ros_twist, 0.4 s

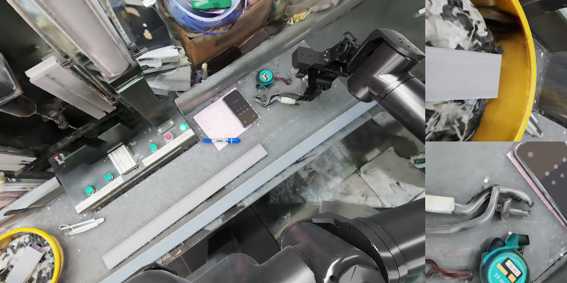R 293 -582 96, 16 21 -97, 79 -62 0, 79. L 292 507 58, 31 -65 -70, -90 -44 1, 68. Camera 192 -151 758, 17 -11 -98, -56 -83 0

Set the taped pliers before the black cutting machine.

right_twist: {linear: {x: 0.006, y: 0.009, z: -0.035}, angular: {x: 0.00, y: 0.00, z: -0.01}}
right_gripper: {position: 0.080}
left_twist: {linear: {x: 0.000, y: 0.006, z: 0.019}, angular: {x: 0.00, y: 0.00, z: 0.00}}
left_gripper: {position: 0.068}
